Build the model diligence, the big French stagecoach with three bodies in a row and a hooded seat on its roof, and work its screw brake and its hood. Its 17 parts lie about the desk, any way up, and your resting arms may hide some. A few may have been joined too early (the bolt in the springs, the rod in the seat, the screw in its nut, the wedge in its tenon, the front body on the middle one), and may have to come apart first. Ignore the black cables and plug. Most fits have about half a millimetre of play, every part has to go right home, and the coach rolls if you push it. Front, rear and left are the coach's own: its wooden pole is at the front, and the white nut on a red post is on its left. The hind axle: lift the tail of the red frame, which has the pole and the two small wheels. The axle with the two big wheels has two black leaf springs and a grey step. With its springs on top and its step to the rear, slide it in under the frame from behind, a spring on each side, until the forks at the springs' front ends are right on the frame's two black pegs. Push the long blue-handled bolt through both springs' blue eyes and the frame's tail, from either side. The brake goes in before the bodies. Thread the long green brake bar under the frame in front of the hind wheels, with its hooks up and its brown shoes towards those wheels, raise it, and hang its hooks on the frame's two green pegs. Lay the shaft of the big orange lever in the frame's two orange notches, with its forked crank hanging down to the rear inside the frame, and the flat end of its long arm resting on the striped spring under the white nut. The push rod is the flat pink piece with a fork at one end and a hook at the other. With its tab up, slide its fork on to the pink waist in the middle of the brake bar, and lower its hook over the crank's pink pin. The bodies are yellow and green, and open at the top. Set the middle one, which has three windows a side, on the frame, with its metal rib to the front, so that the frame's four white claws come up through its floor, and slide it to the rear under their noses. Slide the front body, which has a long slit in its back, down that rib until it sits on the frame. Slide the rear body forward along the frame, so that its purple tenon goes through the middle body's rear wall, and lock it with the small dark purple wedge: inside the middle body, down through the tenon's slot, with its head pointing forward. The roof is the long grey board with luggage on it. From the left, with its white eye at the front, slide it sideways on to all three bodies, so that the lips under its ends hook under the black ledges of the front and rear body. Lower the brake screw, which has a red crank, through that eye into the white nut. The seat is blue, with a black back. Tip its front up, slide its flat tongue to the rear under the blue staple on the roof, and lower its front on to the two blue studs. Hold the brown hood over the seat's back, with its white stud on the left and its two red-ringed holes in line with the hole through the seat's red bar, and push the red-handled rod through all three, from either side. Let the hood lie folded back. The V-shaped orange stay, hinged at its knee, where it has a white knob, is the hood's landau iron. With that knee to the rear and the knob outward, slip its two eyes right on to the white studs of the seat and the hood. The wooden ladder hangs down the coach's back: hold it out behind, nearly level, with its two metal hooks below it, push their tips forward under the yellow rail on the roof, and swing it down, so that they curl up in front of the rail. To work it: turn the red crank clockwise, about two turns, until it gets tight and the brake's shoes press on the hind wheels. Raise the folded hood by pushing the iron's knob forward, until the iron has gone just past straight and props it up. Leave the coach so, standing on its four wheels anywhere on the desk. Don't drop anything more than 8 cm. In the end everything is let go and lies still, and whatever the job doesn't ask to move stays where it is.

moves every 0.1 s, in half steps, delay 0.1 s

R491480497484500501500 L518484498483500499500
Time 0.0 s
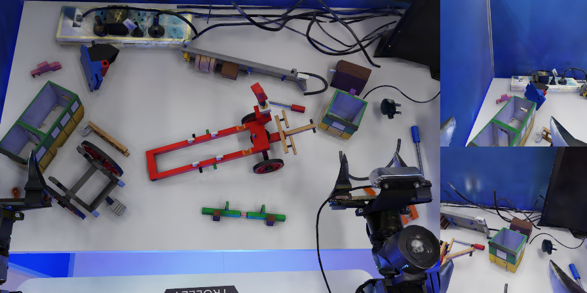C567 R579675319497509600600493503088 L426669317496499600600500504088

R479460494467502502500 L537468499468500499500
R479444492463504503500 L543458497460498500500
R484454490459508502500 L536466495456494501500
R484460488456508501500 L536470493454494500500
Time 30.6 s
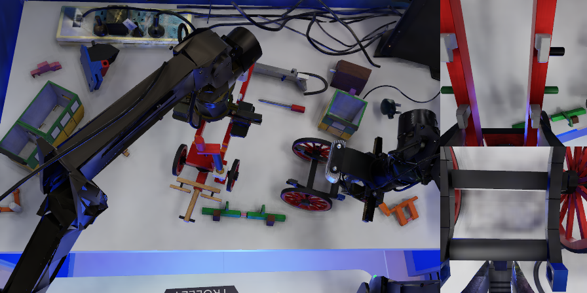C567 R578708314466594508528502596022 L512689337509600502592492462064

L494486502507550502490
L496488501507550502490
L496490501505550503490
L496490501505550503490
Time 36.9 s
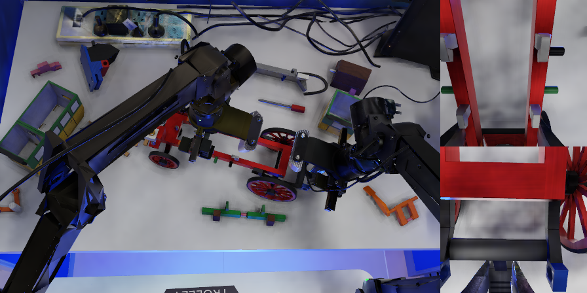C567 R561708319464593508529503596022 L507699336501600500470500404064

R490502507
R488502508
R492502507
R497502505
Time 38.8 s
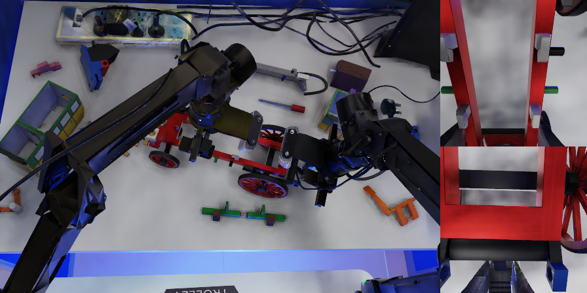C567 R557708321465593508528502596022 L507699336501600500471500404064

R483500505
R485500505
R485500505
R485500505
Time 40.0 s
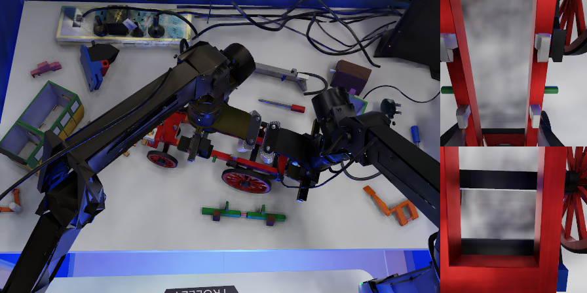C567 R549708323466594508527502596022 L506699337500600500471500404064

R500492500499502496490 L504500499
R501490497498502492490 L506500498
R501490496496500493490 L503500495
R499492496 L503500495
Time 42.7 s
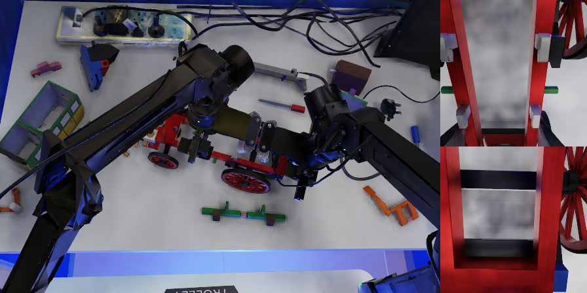C567 R550707323472596507528501596022 L507700336501600501471501404064

L500502500502498499515
L500502500502498499515
L500502500500500500513
L483512505500498508500
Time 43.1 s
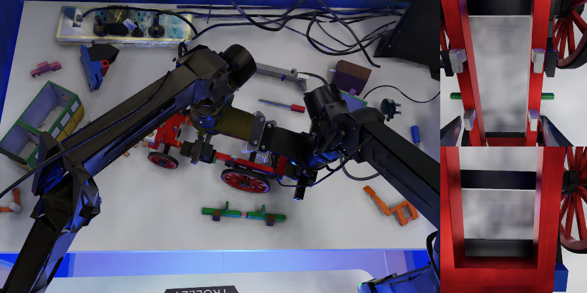C567 R549707323472596507528501596022 L509698336505600501470503405077

L480512504499498509500
L485512505500498508500
L490510501
L494482500
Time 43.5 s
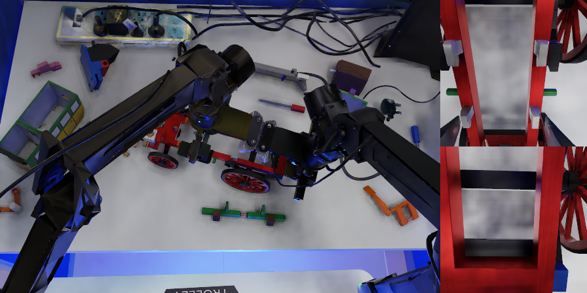C567 R549707323472596507528501596022 L507700336502600501471502404078

L497458499498500501500
L497440499
L494440495
L494466494
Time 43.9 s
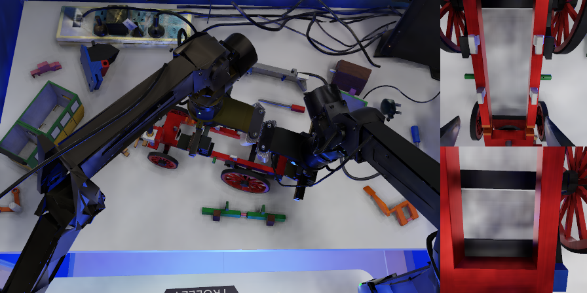C567 R549707323472596507528501596022 L507689337503600502471503404078

L495490491
L498504494
hold
hold
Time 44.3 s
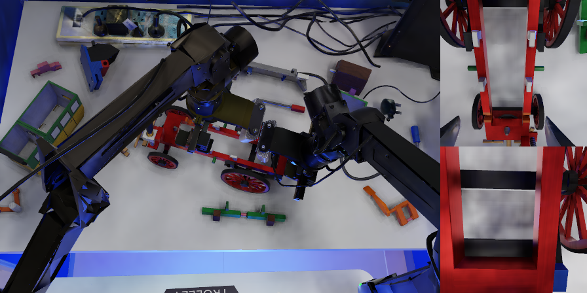C567 R549707323472596507528501596022 L507688337502600501471502404078

R500500500500500500514
R500500500500500500513
R502500499499500498510
R508502500
R508504500
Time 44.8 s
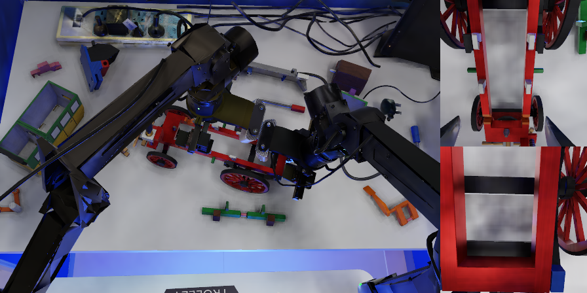C567 R548706324469595507528502596034 L507688336502600501471501404078

R508504500
R514482498
R517462495
R519446494
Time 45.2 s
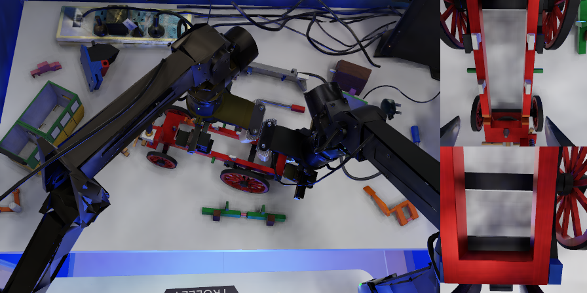C567 R550703324471595508528501596034 L507688336502600501471501404078

R520446491
R514468491
R506490492
R503502495
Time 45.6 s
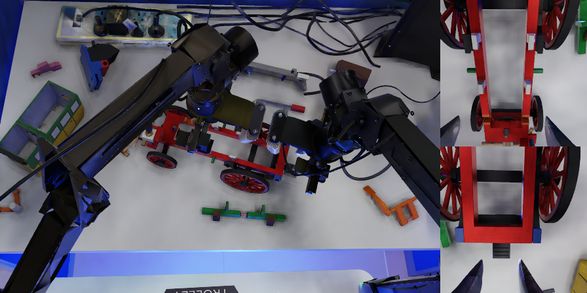C567 R552696323472596508529501596034 L507688336502600501471501404078

hold
hold
R530496507500498494519
R558490517500494485519
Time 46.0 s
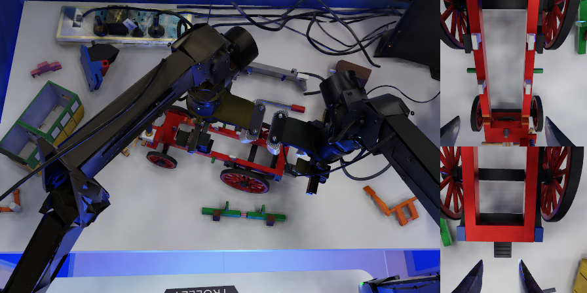C567 R553695323472596507528501596042 L507688336502600501471501404078

R574488523498492480511
R576492520497490478500
R575494518497490478500
R576494520498490480500
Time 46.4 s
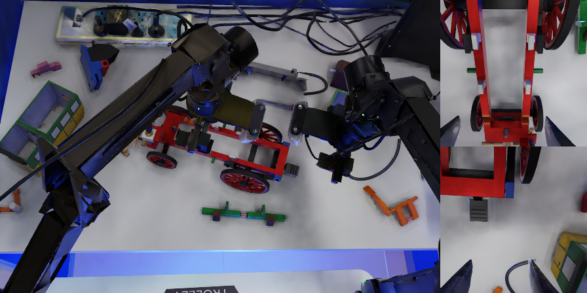C567 R567693328484598506524498597053 L507688336502600501471501404078

R576498522498490480500
R578502522497490478500
R576502520495488478500
R576504520495490478500
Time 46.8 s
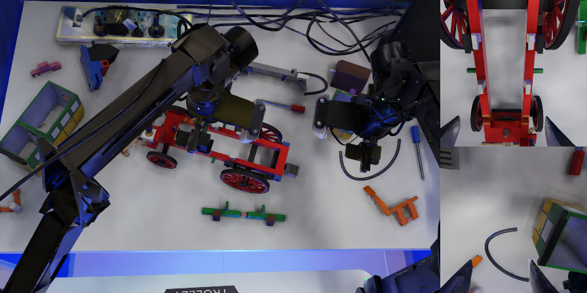C567 R581692333496600505518496598053 L507688336502600501471501404078

R576510522497490478500
R576512522498490480500
R577514524498490480500
R577516524500490479500
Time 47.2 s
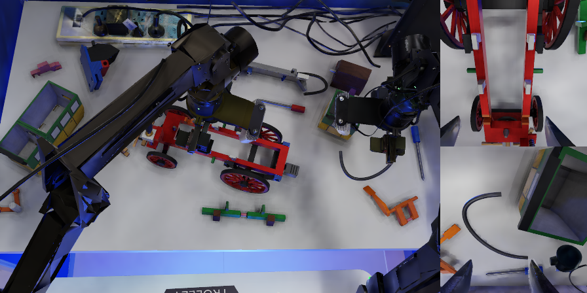C567 R596694338508600504513495599053 L507688336502600501471501404078

R575518525499490477500
R575522527497490478500
R574524527498490480500
R570522522498492482500
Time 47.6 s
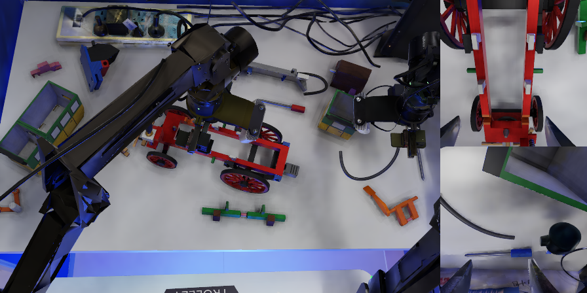C567 R609699342519598503507495600053 L507688336502600501471501404078

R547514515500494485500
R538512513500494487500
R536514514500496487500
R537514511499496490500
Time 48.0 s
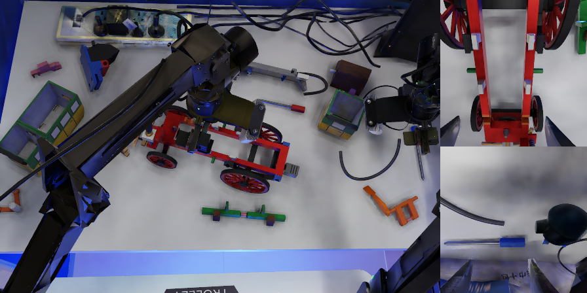C567 R616702345526597504503495600053 L507688336502600501471501404078

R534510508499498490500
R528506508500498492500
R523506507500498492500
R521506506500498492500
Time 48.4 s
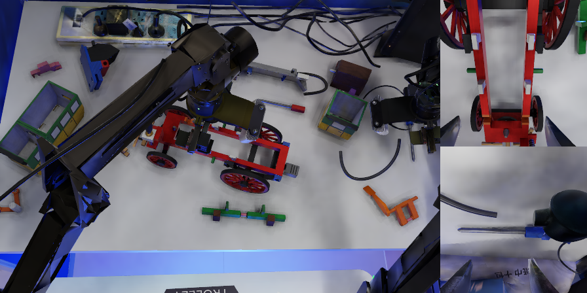C567 R621703347529595505501495600053 L507688336502600501471501404078

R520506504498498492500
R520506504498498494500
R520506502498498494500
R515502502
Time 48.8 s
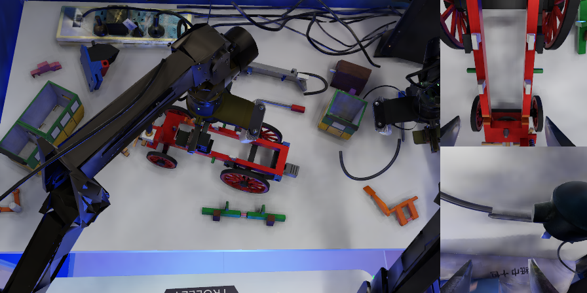C567 R623704348531595505500495600053 L507688336502600501471501404078

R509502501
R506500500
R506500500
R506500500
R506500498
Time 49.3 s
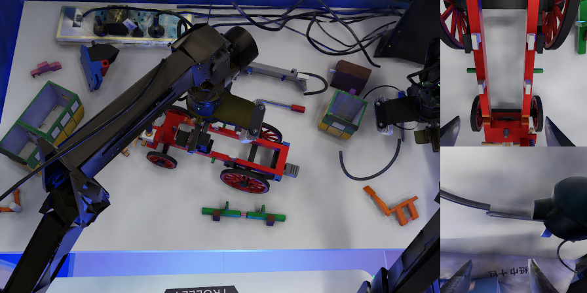C567 R624705348532595505499495600053 L507688336502600501471501404078

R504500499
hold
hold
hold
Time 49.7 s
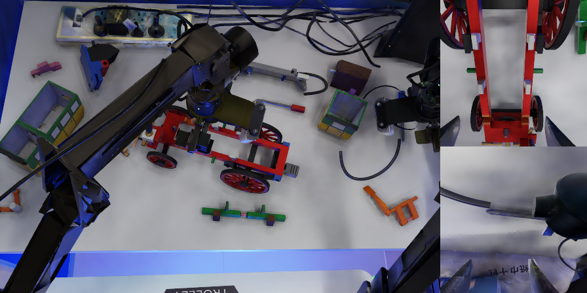C567 R624705348533594504499496600053 L507688336502600501471501404078

R477490486494494495472
R453478471489486491472
R435468462484480490484
R458476473490488495500
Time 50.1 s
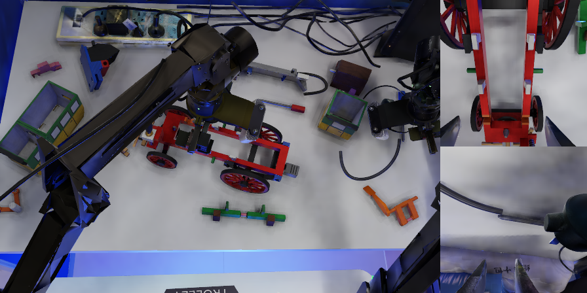C567 R617701344537593502491501600026 L507688336502600501471501404078

R465478469489490493500
R460474458488490489500
R445464450486488490500
R463476463491492492500
